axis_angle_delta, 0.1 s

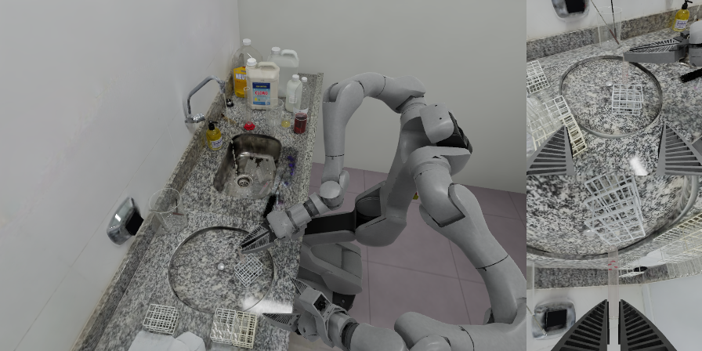R 504 338 322, 77 55 -33, -55 83 10, 13. L 360 467 319, 67 -38 -64, -50 -87 0, 118. Camera 360 724 1153, 13 -64 -75, -98 -20 0

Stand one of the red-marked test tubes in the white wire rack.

right position: -0.1 1.2 -0.4; rotation: -0.49 -0.58 0.65 3.2; gripper: 0.8
left position: 0.0 0.0 0.0; gripper: 12.0
